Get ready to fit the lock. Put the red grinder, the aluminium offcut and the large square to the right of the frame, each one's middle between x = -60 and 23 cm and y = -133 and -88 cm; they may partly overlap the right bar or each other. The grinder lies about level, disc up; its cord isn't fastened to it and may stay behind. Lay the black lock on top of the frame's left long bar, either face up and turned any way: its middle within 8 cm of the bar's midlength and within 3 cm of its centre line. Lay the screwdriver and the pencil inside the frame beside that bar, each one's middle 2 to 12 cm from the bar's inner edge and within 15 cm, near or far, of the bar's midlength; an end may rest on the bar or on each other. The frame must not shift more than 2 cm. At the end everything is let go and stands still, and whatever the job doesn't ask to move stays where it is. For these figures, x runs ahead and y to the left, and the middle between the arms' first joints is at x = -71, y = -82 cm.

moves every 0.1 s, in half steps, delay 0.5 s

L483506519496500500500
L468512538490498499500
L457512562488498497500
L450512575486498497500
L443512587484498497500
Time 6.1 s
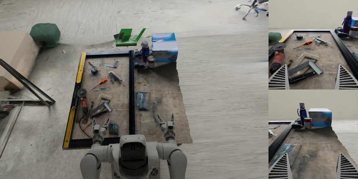C559 R562802374499537593600500501119e545749213 L426804366495540592600500506119e435748206

L441508595484498497500
L445504591488498497500
L449502583490500499500e430562648
L462504562490500499500e423518596
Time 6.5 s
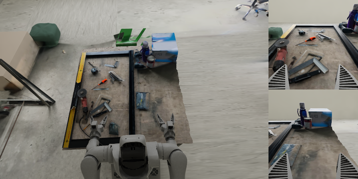C559 R562802374499537593600500501119e545749213 L418809373493548587600500507119e431762215

L465502546492498500500
L453510545490498501500
L441514555486498503500
L422518572480496501500e378436609
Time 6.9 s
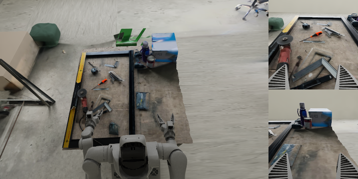C559 R562802374499537593600500501119e545749213 L406813388493558581600500509119e419785242

L405520585476492501500
L385514590472486500484
L385510586468484498484e417390652
L378502573470482500479e438380643
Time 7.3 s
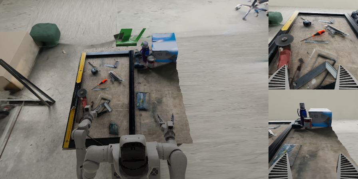C559 R562802374499537593600500501119e545749213 L400816398494564576599498510119e402783259

L376492567474480499488
L407486551480482497486
L434478540486486497493e489416582
L463480524494492500500e494446544
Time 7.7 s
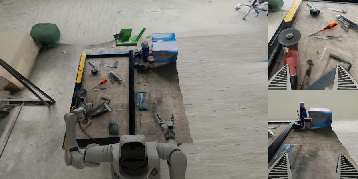C559 R562802374499537593600500501119e545749213 L385824413493579561599497515106e383769283

L479474517
L498490506
hold
hold
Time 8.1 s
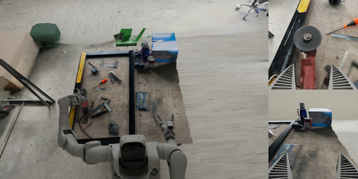C559 R562802374499537593600500501119e545749213 L367828422489590543597500526083e376751306

L498524502
L498548502500502500500
L496576496e496494496
L498586496498502500500e498492498
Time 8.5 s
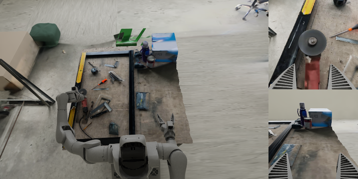C559 R562802374499537593600500501119e545749213 L363826424487590542596500528080e375745311

L482570499
L488556501
L496542502
L500534500
L498522500e498492504
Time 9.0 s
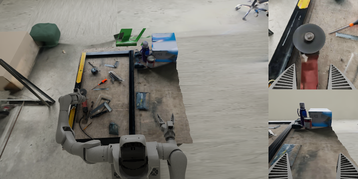C559 R562802374499537593600500501119e545749213 L365837425489590542596499527080e375746311

L498518500e498488504
L494502506
L498500504
L500502502500500500460
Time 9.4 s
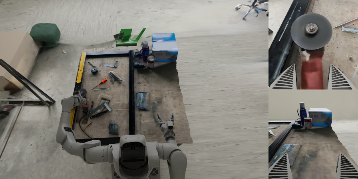C559 R562802374499537593600500501119e545749213 L363847425488590542596500527080e376746312

L500502500500500500460
L500500500500500498460
L502500500500500498460
L502500500500500500460
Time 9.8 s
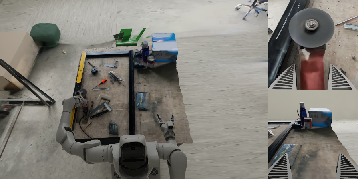C559 R562802374499537593600500501119e545749213 L363850425488590541596500527080e376745313

L502480500
L502458500
L500434504
L494418508
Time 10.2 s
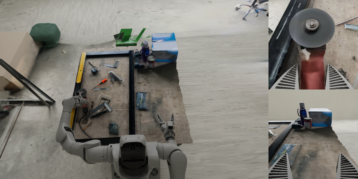C559 R562802374499537593600500501119e545749213 L363850425488590541596500527067e376745313

L493426510e486458493
L493440510e488458495
L487456511
L485470513506498502490
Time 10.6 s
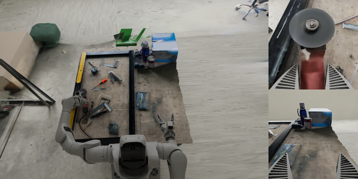C559 R562802374499537593600500501119e545749213 L364846424489591540596500527067e375744312

L500488508
L499488510
L499488510
L497488510
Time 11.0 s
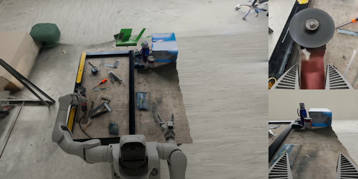C559 R562802374499537593600500501119e545749213 L364836423489591540596500527067e373739312

L498490508
L500494506
L500496504
hold
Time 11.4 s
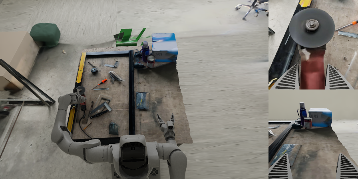C559 R562802374499537593600500501119e545749213 L363835424488591540596500527067e373738311

hold
hold
hold
L526500499500504500490
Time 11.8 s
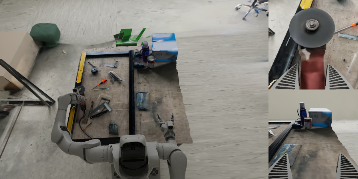C559 R562802374499537593600500501119e545749213 L363834424488590541596500527067e373738311

L552500499
L592506497498508500490
L614510494498512500490
L632508495500514498490e506510508
L635508493500514500490e507506514
L628500495500514502490
L626494503502512502490
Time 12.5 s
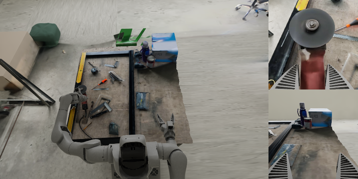C559 R562802374499537593600500501119e545749213 L370833425489590542597500525067e373739311

L640502498500514498490
L640502498498514498490e511448559
L624484509502512500490e512426569
L608462530510510503490
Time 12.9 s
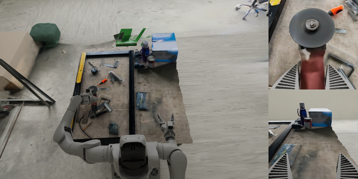C559 R562802374499537593600500501119e545749213 L395834424493590543599500517067e375741313

L618460533510510501490
L631468525506512498490
L637466526506514498490
L637470526508514500490
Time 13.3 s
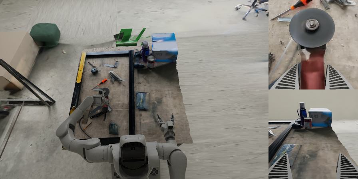C559 R562802374499537593600500501119e545749213 L424839420498592539600500507067e378739322

L639478516504514500490e586450583
L641480516504514500490
L641482516506516500490
L638494504502516500490
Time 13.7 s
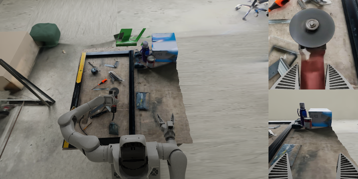C559 R562802374499537593600500501119e545749213 L447837421501591541600500500067e385728337

L634500497500514502490e609482548
L634500499502514502490e616484541
L640496502502516502490
L640498502502516500490
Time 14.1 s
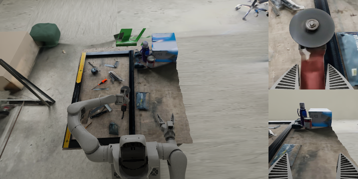C559 R562802374499537593600500501119e545749213 L474834423505590543600499491067e402720352

L641502494500516502490
L641506488500516502490
L641506488500516502490
L639506488498516500490e637494478
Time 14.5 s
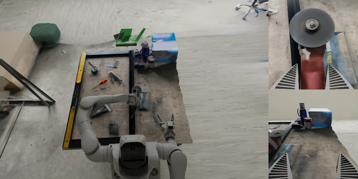C559 R562802374499537593600500501119e545749213 L501834423508590542598499482067e422718360

L623514487498514500490e630496467
L607514492502512502490
L570536496502508504490
L543562488500508504490
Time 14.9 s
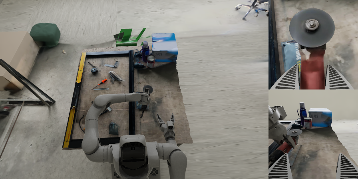C559 R562802374499537593600500501119e545749213 L527833424512590542596500474067e445719362

L514566493500506504490
L504556494
L496540496
L494528496e504524494
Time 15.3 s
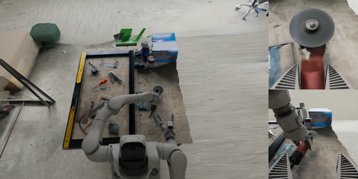C559 R562802374499537593600500501119e545749213 L550836423516590541594498467067e468719357

L496516498e498516498
L492514494
L490510497500500504520
L494506500502500502520
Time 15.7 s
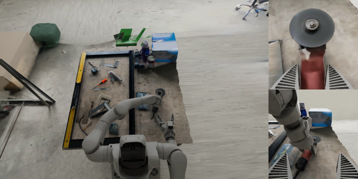C559 R562802374499537593600500501119e545749213 L554846423517590540594498465067e477726351

L494504500502502502519
L490508497
L492506500
L494506498
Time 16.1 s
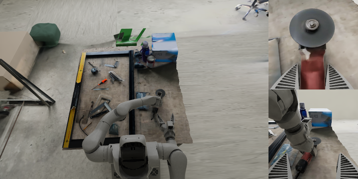C559 R562802374499537593600500501119e545749213 L555848422517590540594498465067e477728351

L498504496
L498504496
L498502498
L498502500
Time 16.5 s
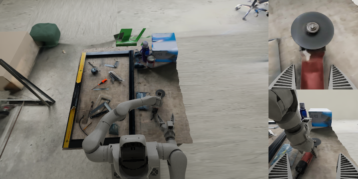C559 R562802374499537593600500501119e545749213 L555848423517590541593499465085e477728351

hold
hold
hold
hold
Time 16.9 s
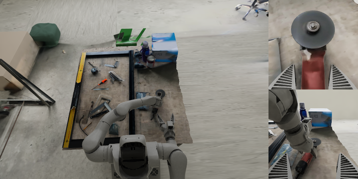C559 R562802374499537593600500501119e545749213 L554848422516590540593499464085e476728351

L498474496
L496448492
L490420491
L480408493
L454430491500504498500
L432456490500508498500
L399480486500512498495
L381492485500514498495e363458518
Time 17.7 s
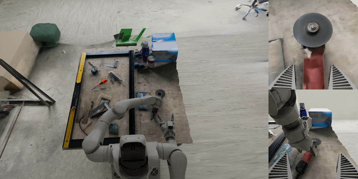C559 R562802374499537593600500501119e545749213 L553843420515590540593501463085e472725354

L365500484502516498493e361456506
L368490489502516496500
L369492487502514496494
L365496482500516498500
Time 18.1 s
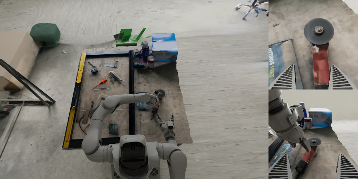C559 R562802374499537593600500501119e545749213 L543832416518590539591500458085e454718361

L365498478500516498494
L365496480500516498500
L367498479500516498494e376500429
L365496480500514500500e380506417
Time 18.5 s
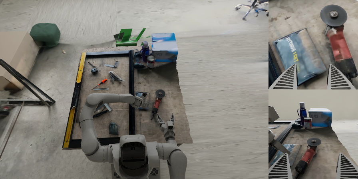C559 R562802374499537593600500501119e545749213 L518833412524590537585500447076e428712361

L363506472498514500494
L365506470498516498500
L365502474500514498494
L367496479500514498500
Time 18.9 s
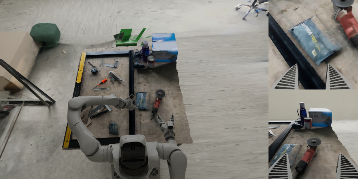C559 R562802374499537593600500501119e545749213 L492833407529589534577500436068e403708352

L369496477500514498494
L369496479500514498500e450514395
L375496481502514496495e461518404
L377508471500512496500
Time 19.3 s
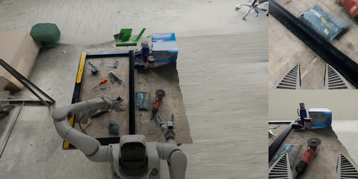C559 R562802374499537593600500501119e545749213 L465835402533589530567500426061e383709335

L393502478500512496495
L404492491502512496500
L401466521510514499495
L396456536514514499500
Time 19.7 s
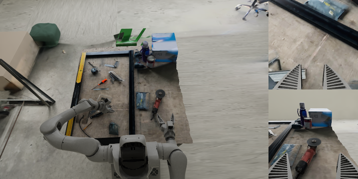C559 R562802374499537593600500501119e545749213 L439835397537589526557501418053e372709316

L418466527510512499500
L439482511506508498500
L472494502
L494494506
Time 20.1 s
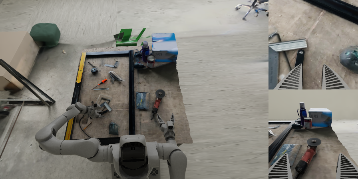C559 R562802374499537593600500501119e545749213 L417841386540590518549495413047e369710306

L504494504
L506494504
L506494504
L504496502
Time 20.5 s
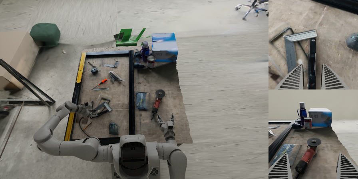C559 R562802374499537593600500501119e545749213 L402837389542589519543499410045e369707305

L502496502
hold
hold
hold
L504522502
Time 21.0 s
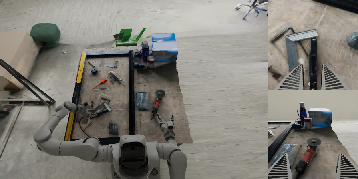C559 R562802374499537593600500501119e545749213 L401837389542589520543500410045e369707305

L506544502
L506560496
L506560494
L504548492
L502536492
L502524496e510502529
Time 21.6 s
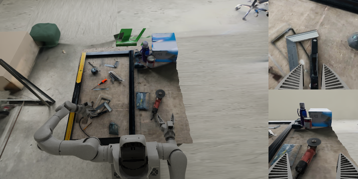C559 R562802374499537593600500501119e545749213 L402839390542588520543500410045e370707307

L502518498e511500525
L500506504
L502504504
L500504500500500500495
